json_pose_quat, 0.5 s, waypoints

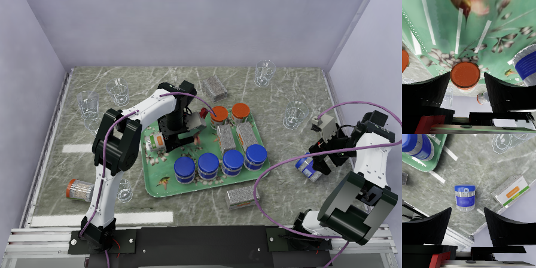R 234 -400 113, 41 32 -86, 66 -75 4, 86. L 347 124 40, -2 1 -100, -96 -29 1, 86. Camera -180 23 962, 51 -2 -86, -2 -100 2
{"right": {"position": [0.234, -0.400, 0.113], "rotation": [0.079, -0.899, -0.346, -0.256], "gripper": 0.086}, "left": {"position": [0.347, 0.124, 0.040], "rotation": [0.000, -0.803, 0.596, 0.011], "gripper": 0.086}}

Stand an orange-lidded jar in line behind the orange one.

{"right": {"position": [0.246, -0.381, 0.123], "rotation": [0.028, -0.934, -0.351, -0.064]}, "left": {"position": [0.348, 0.120, 0.036], "rotation": [-0.010, -0.805, 0.593, 0.002]}}
